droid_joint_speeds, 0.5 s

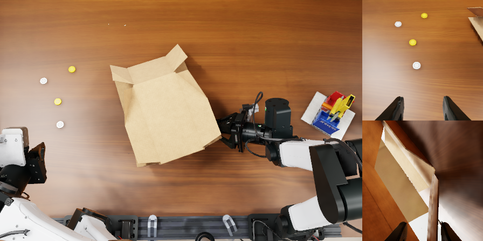R joints 8 97 23 30 -57 79, 270 -64 60, 25 89 -38, -56 -18 -80, 31. L joints 66 52 44 -55 43 53, 187 379 191, 76 1 -65, 1 -100 0, 36. Camera 29 37 896, 30 -1 -95, -1 -100 0

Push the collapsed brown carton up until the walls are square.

[0.02, 0.03, 0.01, 0.04, 0.01, 0.02, 0.67, 0.00, 0.00, 0.00, 0.00, 0.00, 0.00, 0.61]
